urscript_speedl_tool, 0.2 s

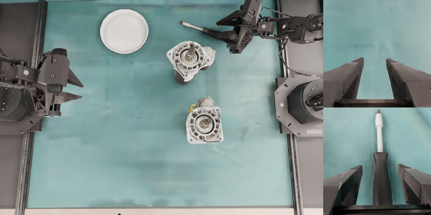R 199 748 413, -79 54 30, 36 1 93, 39. L -206 627 167, 57 82 0, -1 1 -100, 25. Camera 799, 2 98 19, 100 -2 0

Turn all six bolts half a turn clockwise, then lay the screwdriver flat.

speedl(in_tool([0.100, -0.003, -0.156, 0.00, 0.00, 0.00]), a=5) # right
rq_move(109) # right
speedl(in_tool([0.000, 0.000, 0.000, 0.00, 0.00, 0.00]), a=5) # left
rq_move(165) # left
